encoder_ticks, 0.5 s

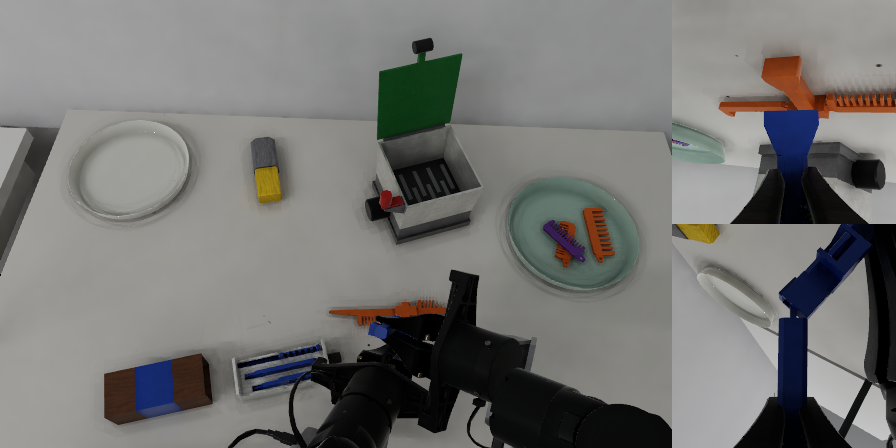R joints 41 79 -45 67 14 67, 271 -9 177, 43 73 -52, -85 15 -50, 10. L joints -69 103 -52 89 31 47, 273 -23 85, 70 -30 -65, 25 95 -17, 11. Camera 89 31 688, 50 4 -86, 7 -100 0
2516,2942,1531,2809,2209,2810,10,1259,3225,1457,3064,2397,2584,11

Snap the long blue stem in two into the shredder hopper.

2536,2949,1577,3160,2181,2388,0,1264,3233,1456,3056,2397,2582,0
